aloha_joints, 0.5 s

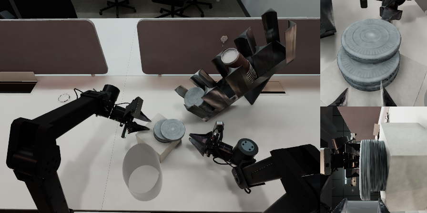R joints 9 97 17 79 -52 87, 298 -113 125, 46 88 -3, -2 -3 -100, 32. L joints -14 111 82 -46 63 76, 351 59 134, -12 -89 -43, -99 13 0, 35. Camera -16 -3 733, 61 2 -80, 1 -100 -1
[-0.241, 1.937, 1.432, -0.804, 1.091, 1.328, 0.39, 0.161, 1.685, 0.296, 1.373, -0.910, 1.521, 0.36]

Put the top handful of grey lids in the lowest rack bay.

[-0.241, 1.940, 1.432, -0.806, 1.095, 1.331, 0.38, 0.259, 1.744, 0.374, 1.355, -0.812, 1.523, 0.37]
